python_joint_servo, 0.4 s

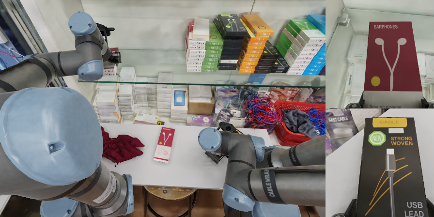R joints -19 -70 -158 -57 62 121, 294 -251 23, 36 -38 -85, -72 -69 0, 88. L joints -77 -84 -116 -38 87 4, 571 285 292, 54 7 -84, 13 -99 0, 66. Camera -119 -6 773, 66 4 -75, 4 -100 -2
right.servo_j([-0.340, -1.227, -2.759, -0.994, 1.086, 2.105])
right.gripper.move(0.088)
left.servo_j([-1.351, -1.465, -2.020, -0.658, 1.523, 0.075])
left.gripper.move(0.066)

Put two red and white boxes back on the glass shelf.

left.servo_j([-1.356, -1.486, -2.021, -0.636, 1.526, 0.071])
left.gripper.move(0.026)
